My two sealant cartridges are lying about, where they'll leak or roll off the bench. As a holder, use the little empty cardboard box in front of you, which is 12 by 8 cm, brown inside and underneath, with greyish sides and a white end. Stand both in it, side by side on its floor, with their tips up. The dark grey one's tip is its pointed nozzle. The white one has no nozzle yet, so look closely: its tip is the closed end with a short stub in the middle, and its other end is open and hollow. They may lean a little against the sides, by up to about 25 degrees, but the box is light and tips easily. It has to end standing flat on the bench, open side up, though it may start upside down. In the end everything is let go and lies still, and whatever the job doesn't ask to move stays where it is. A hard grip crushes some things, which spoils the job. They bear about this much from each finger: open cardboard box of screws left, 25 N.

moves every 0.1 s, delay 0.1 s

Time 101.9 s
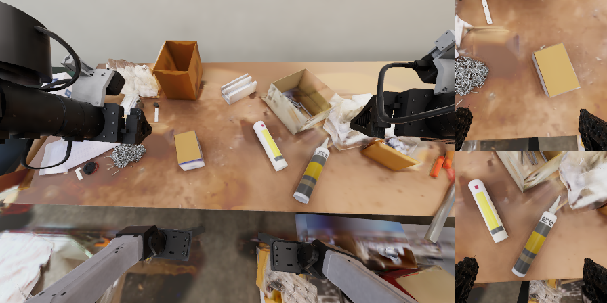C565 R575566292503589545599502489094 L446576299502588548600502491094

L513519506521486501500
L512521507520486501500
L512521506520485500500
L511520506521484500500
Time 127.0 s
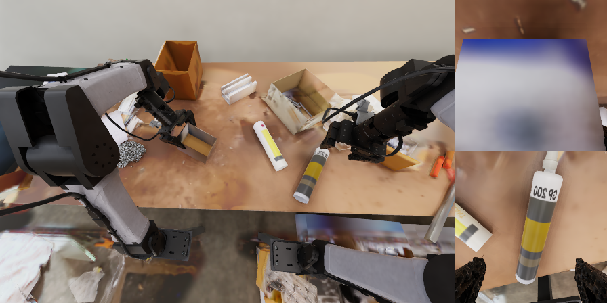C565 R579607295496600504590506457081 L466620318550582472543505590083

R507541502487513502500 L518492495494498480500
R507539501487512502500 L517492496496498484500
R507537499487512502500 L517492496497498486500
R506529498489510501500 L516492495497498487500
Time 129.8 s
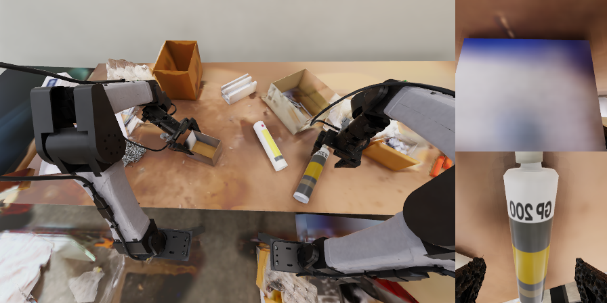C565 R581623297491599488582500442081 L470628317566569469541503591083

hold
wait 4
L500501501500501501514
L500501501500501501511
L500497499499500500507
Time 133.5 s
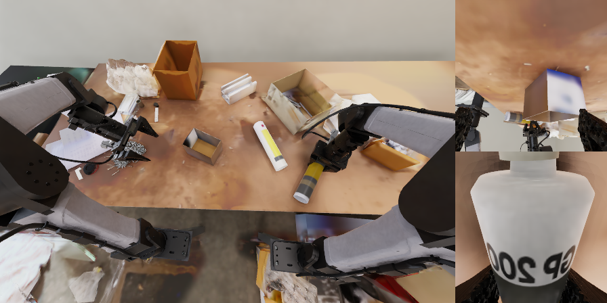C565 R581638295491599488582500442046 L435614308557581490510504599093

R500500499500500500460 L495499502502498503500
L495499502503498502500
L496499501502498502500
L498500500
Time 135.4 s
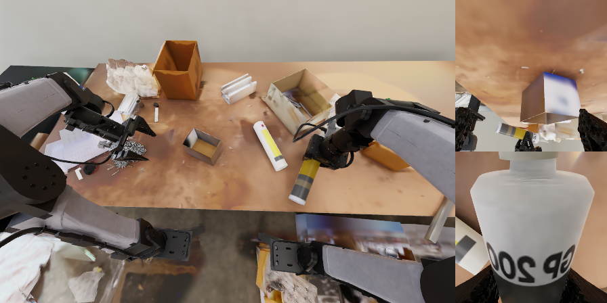C565 R566619295497599510590507457046 L433614308555583494508503600093

R459455525532490500490
R459454528533490500490
R460453529534490500490
R461452530535491500490
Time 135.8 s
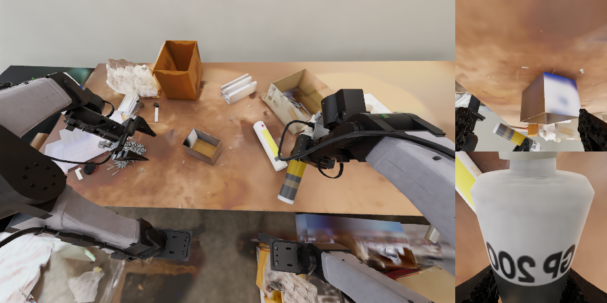C565 R552612297495595531595514472046 L433614308555583494508503600093

R462450531536491500490
R461448532537491500490
R461445533538492500490
R460443534540492501490
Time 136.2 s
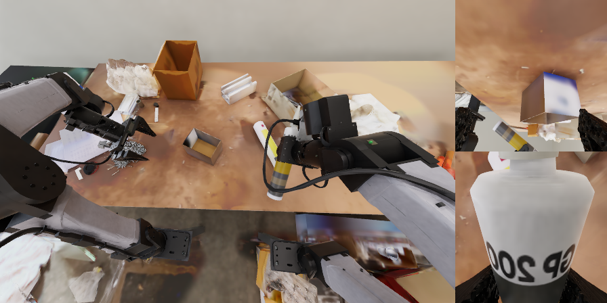C565 R540607299493587549598515488046 L433614308555583494508503600093

R460440535541492502490
R460437535541492503490
R471440533535496504490
R469437532536495505490
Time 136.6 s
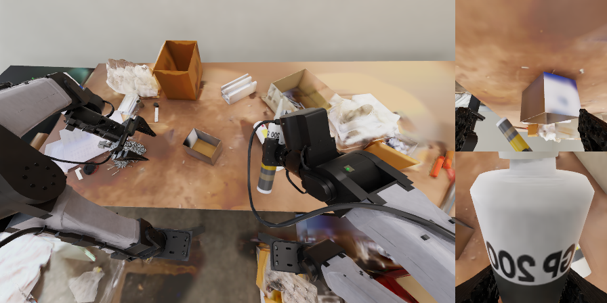C565 R530604302489576564599513502046 L433614308555583494508503600093

R466435531539494505490
R471439527535494505490
R467434527537493506490
R477434527532496508490
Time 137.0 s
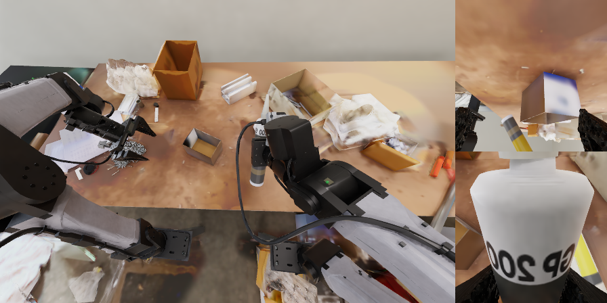C565 R523602305486566574599509511046 L433614308555583494508503600093

R469431526536494508490
R475436523531496508490
R467435522534494507490
R462433524536492507490
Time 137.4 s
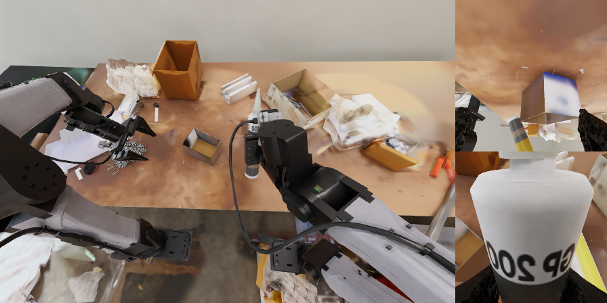C565 R517598307481555581598506519046 L433614308555583494508503600093

R467436522533494508490
R463434522533494509490
R474434519529497510490
R465431519531496510490
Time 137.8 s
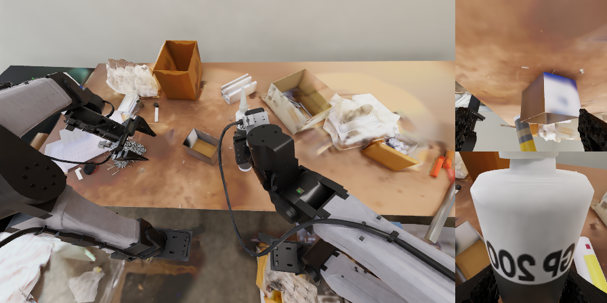C565 R508596311474545586596500528046 L433614308555583494508503600093

R474434516527497511490
R478436515525498511490
R472433515524499512490
R475434514523500512490
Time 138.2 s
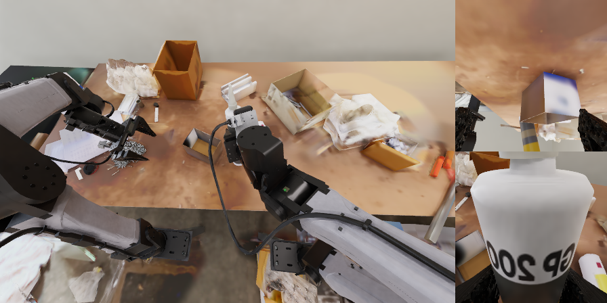C565 R504594313472539588595497532046 L433614308555583494508503600093

R463431516523499512490
R471426516522500514490
R477422516523500515490
R486423514522501516490
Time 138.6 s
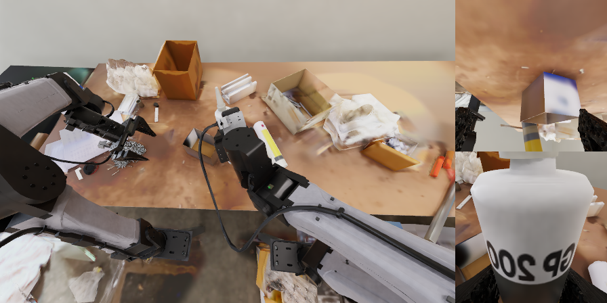C565 R497595313470538588594494535046 L433614308555583494508503600093

R489428512520502515490
R480428513521501515490
R480428513520500515490
R467429514519500515490
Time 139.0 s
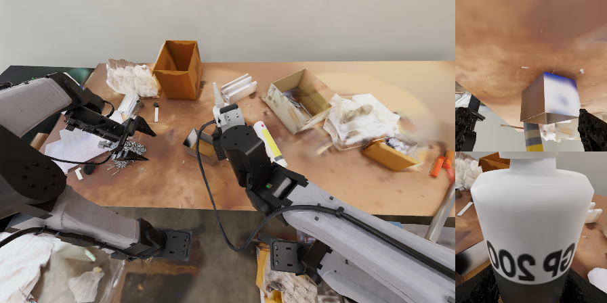C565 R495591315470533589594493534046 L433614308555583494508503600093

R460437514517500513490
R451441515515500512490
R463445512514500512490
R468445511514501513490
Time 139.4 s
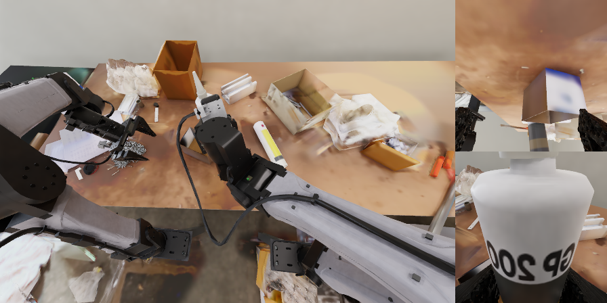C565 R483587318468530590593492536046 L433614308555583494508503600093

R472446511513502513490
R469448511512502512490
R469450509512501512490
R475453507511501512490
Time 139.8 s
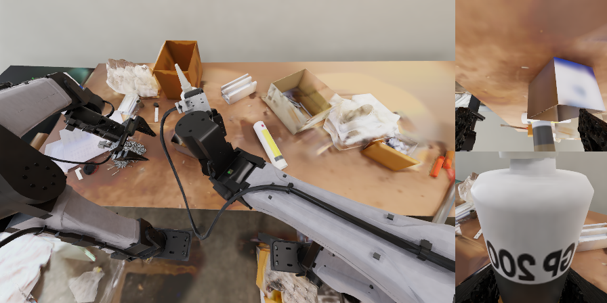C565 R476584320468527591593492535046 L433614308555583494508503600093

R481457507510501511490
R484460507509501511490
R486462506509501511490
R485464505509501511490
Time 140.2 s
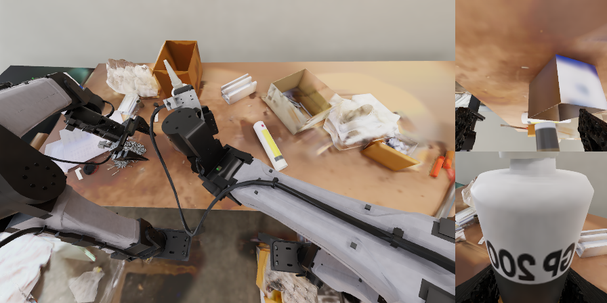C565 R473583321468526591593492535046 L433614308555583494508503600093

R484466505509501511490
R483465505509501511490
R485462505510501512490
R488461505510501512490
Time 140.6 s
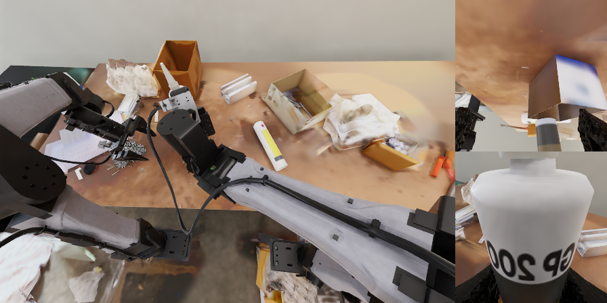C565 R470585322469527591593491535046 L433614308555583494508503600093

R490460504509501512490
R490460505509500512490
R490460504509500512490
R491460504509500513490
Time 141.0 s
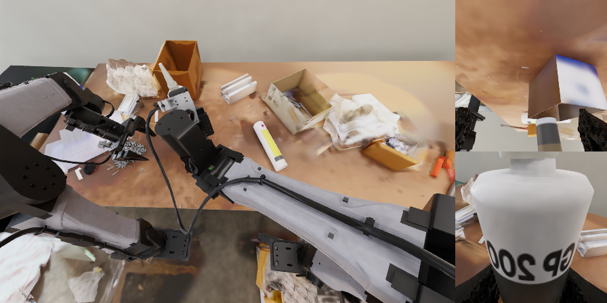C565 R470584322469526591594491534046 L433614308555583494508503600093

R492462504509500512490
R494469503508500511490
R496476502506501508490
R498484501505500506490
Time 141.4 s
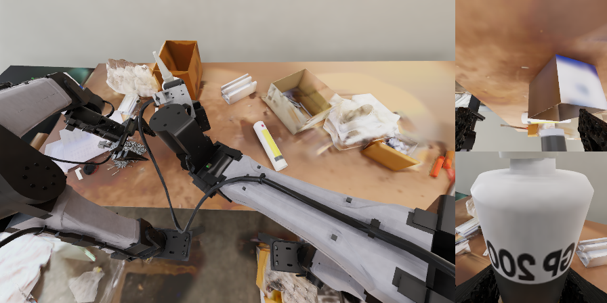C565 R468577323468519593594496534046 L433614308555583494508503600093

R499490501503500504490
R500495500
hold
hold
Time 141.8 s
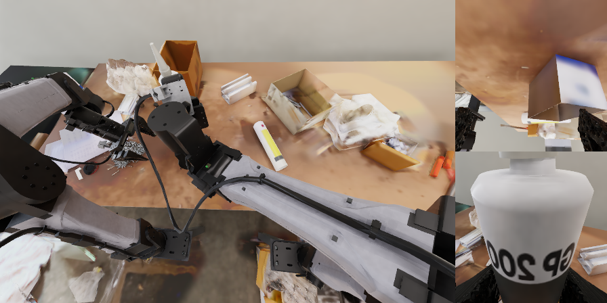C565 R467574323467515593594498533046 L433614308555583494508503600093

R501502500
R501502500
R501502500
R501502500
R501502500
R501502500
R501502500
R501502500
R487505502499497499490
R475507505499494499490
R475507506499494499490
R471508505500493499490
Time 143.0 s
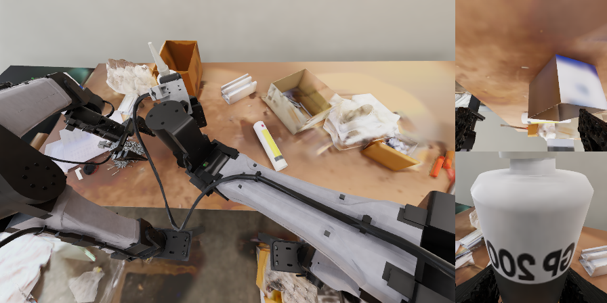C565 R464576325466515593594498534046 L433614308555583494508503600093

R471506503500492500490
R469503503500491500490
R472500502501492501490
R476501500501493501490
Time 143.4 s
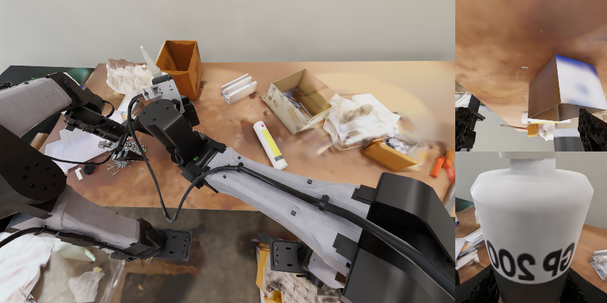C565 R459578327462517591592498538046 L433614308555583494508503600093

R479504499501494500490
R480505499501494500490
R482503499501494501490
R485502498502495501490
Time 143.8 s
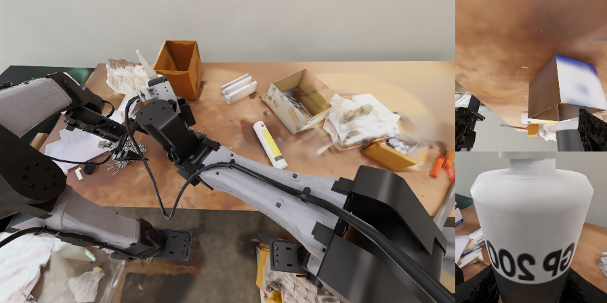C565 R456581327461518590591498541046 L433614308555583494508503600093

R487500498502495502490
R488502498502496502490
R489503498502496502490
R490505498502497501490
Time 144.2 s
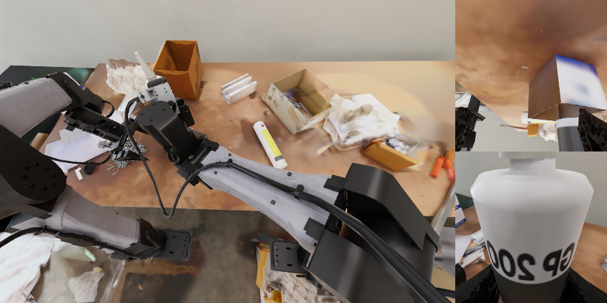C565 R455581328459517590591498541046 L433614308555583494508503600093

R491505497501497500490
R491505497501497500490
R492505497501497499490
R492505497501497499490
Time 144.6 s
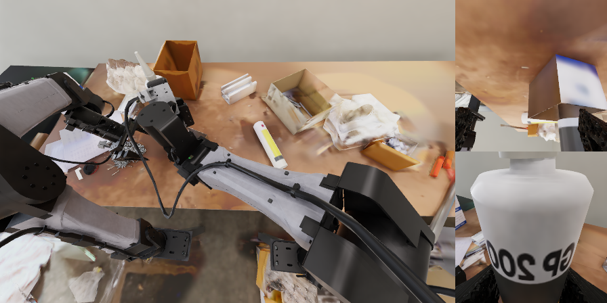C565 R455581328459516590591499541046 L433614308555583494508503600093

R493505497500497499490
R494504497
R497501498
hold
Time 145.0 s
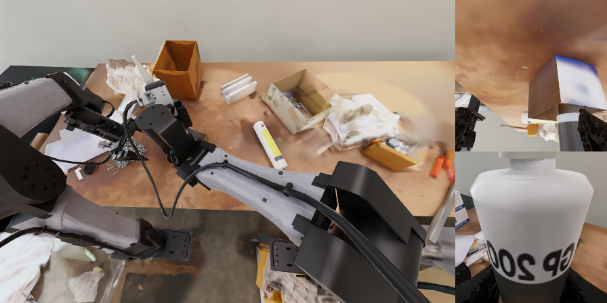C565 R453582327457516589590498544046 L433614308555583494508503600093

hold
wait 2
R501506501
R501512502
R501523502
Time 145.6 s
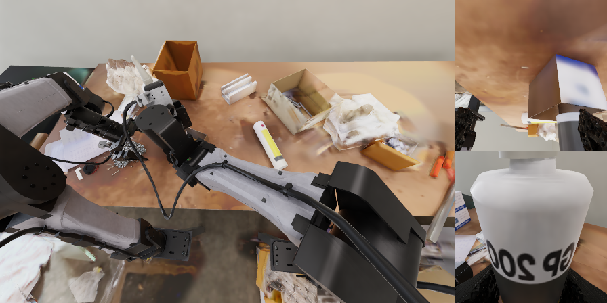C565 R452582327457515589590499544046 L433614308555583494508503600093

R502534501
R503540501
R503538501
R503529501
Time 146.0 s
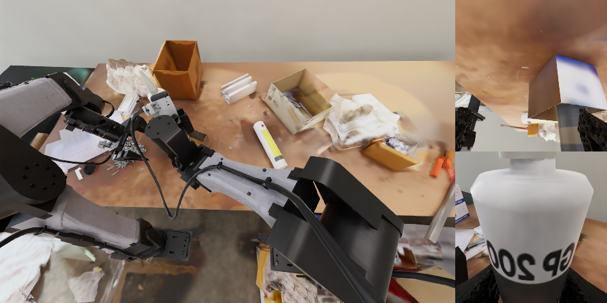C565 R452593327457517589590497544046 L433614308555583494508503600093

R503514501
R503510501
R503509501
R504513501
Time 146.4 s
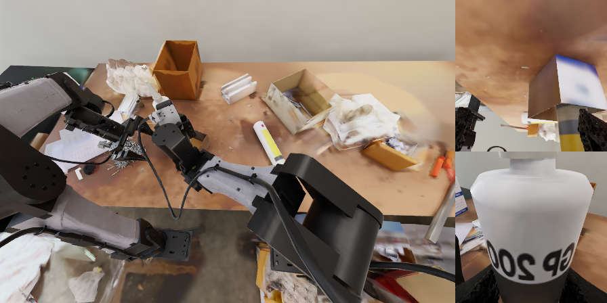C565 R452596327456515589590498544046 L433614308555583494508503600093

R504518500
R504518500
R504516500
R504515500
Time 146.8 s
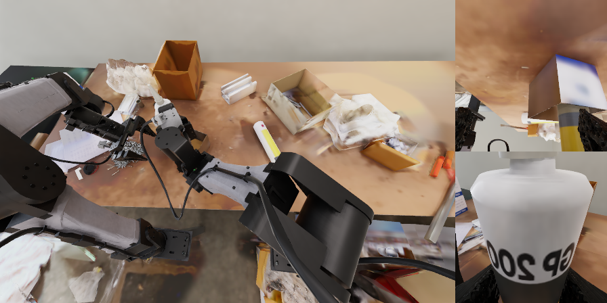C565 R452600327456515589590498544046 L433614308555583494508503600093

R504514500
R504513500
R504511500
R504509500
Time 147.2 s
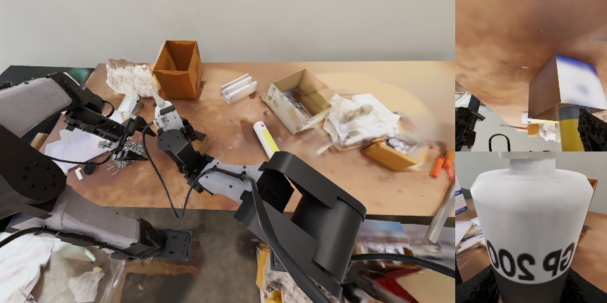C565 R452601327456515589590498544046 L433614308555583494508503600093

R504507500
R504507500
R503506501
R503503501
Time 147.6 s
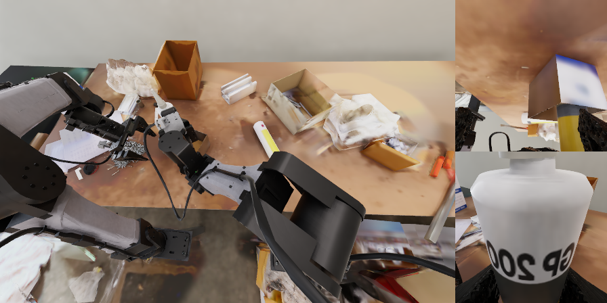C565 R453603327456516589590498544046 L433614308555583494508503600093

R502501501
R502501501
R502501501
R502501501
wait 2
R500503500
R500505500
R500505500
R500505501
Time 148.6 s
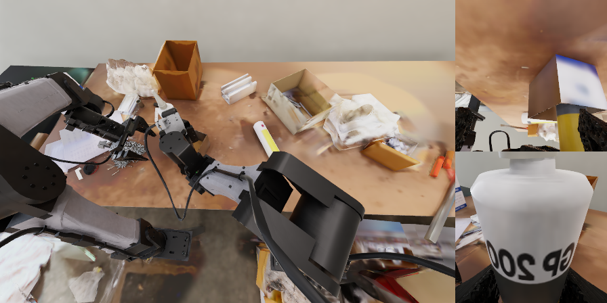C565 R453603327456515589590498544046 L433614308555583494508503600093

R500505501500500500529
R500505500500500500529
R500505500499500499526
R501512499497500496500
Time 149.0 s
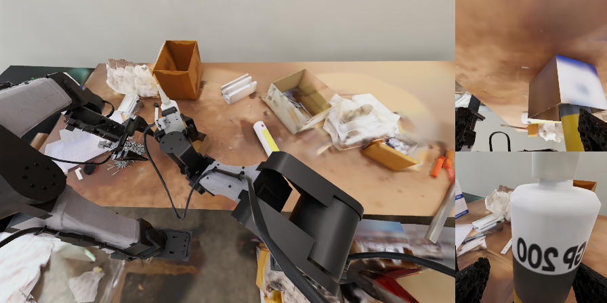C565 R452600327456511589590500544074 L433614308555583494508503600093

R501515500497500495500
R501515499497500495500
R501515499497500495500
R507509489497500496500
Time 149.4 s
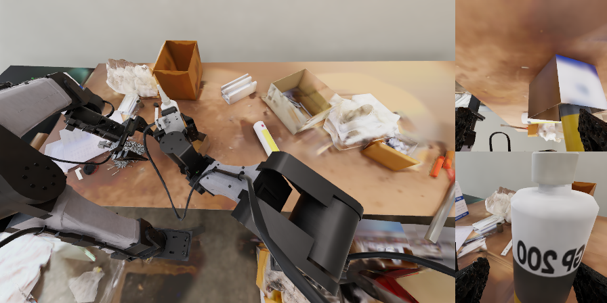C565 R453601327456512589590500544074 L433614308555583494508503600093

R513503479497500496500
R520494469497500497500
R520473462
R513459471502500505500
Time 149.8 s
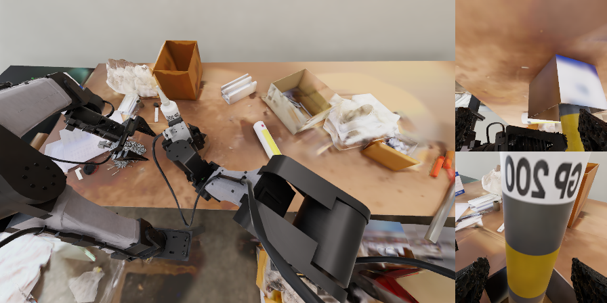C565 R458609319456521587589495546074 L433614308555583494508503600093

R519461480499502504506
R528474486494503500506
R540490493487504495500
R546496501482504493500
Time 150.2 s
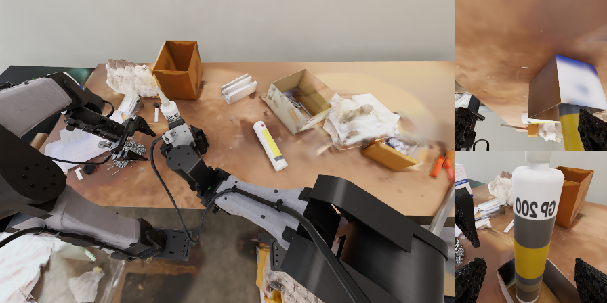C565 R463600313456524586589497546080 L433614308555583494508503600093

R548503508479504492500
R549512508476502490500
R530509501481500493500
R526505499481498494500
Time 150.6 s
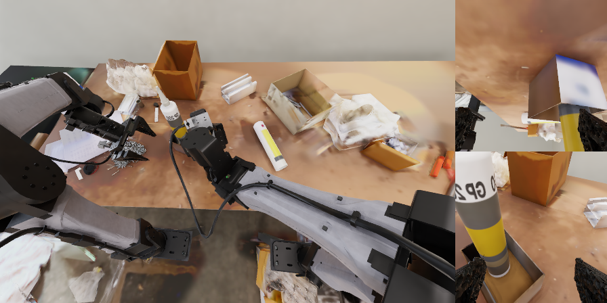C565 R480605318466545583592497539080 L433614308555583494508503600093

R527499501481498495500
R521491500486498497500
R527490504485500497500
R529493502482499496500
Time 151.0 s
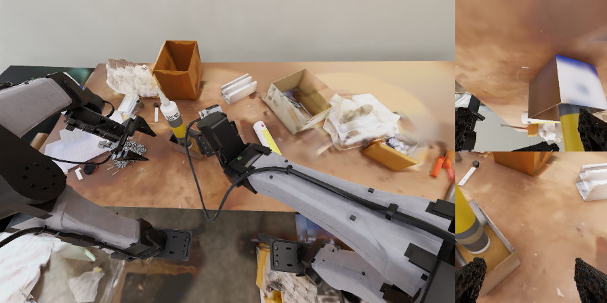C565 R489609319471561574592498539080 L433614308555583494508503600093

R521492500486498497500
R527495502485499496500
R530502499482498493500
R522500498485497494500
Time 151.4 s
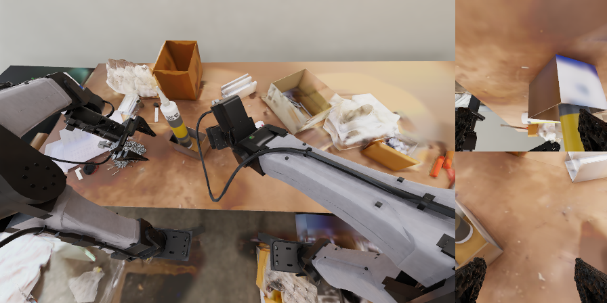C565 R497609321474573563593501537080 L433614308555583494508503600093

R527504501483498493500
R531513499480497491500
R523512497483496493500
R529512498482497492500
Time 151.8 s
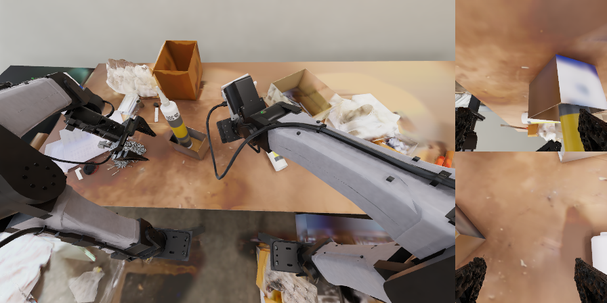C565 R507612325481583552594501534080 L433614308555583494508503600093

R531512497479497492500
R522507497483496494500
R528509498481497493500
R532512494479497492500
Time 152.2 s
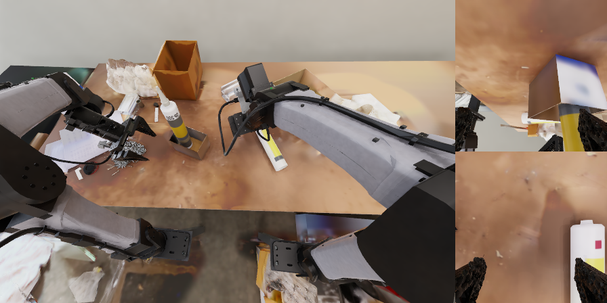C565 R517616327487591538595500533080 L433614308555583494508503600093

R524509494482497494500
R528510493481497493500
R527509490481497493500
R525508493481497494500
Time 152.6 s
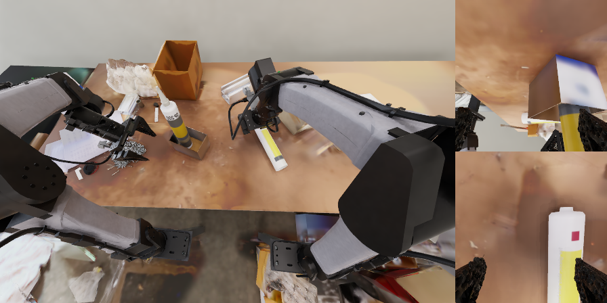C565 R525619329493597524595499532080 L433614308555583494508503600093

R518505490485497496500
R517504487486497496500
R514502487487497497500
R513502491488498497500
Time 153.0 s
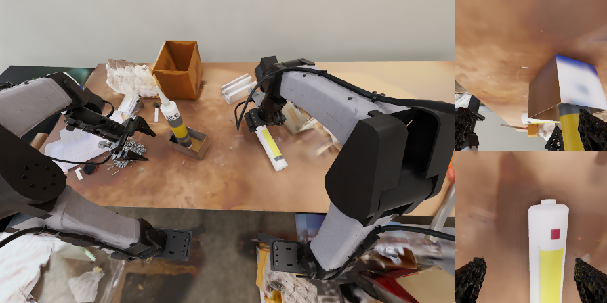C565 R530622330496599514595499533080 L433614308555583494508503600093

R513502491489498497500
R513502489489498497500
R512500489490498497500
R511500490490498497500
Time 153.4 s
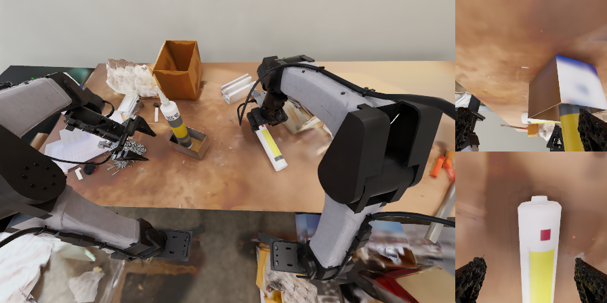C565 R533624331498600508595499533080 L433614308555583494508503600093

R512500490490499497500
R511500490491499497500
R509498488492499497500
R506497488493498498500
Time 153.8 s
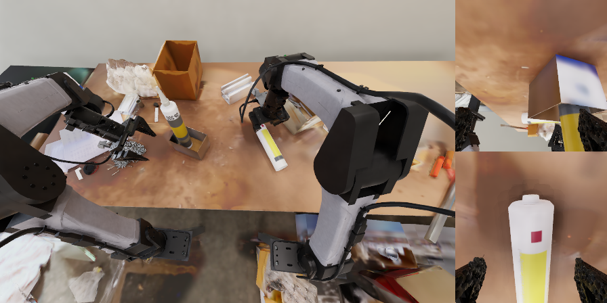C565 R535625331499600504595500532080 L433614308555583494508503600093

R505496489494498498500
R504496490495498498500
R504497490495498498500
R504497490495499499500
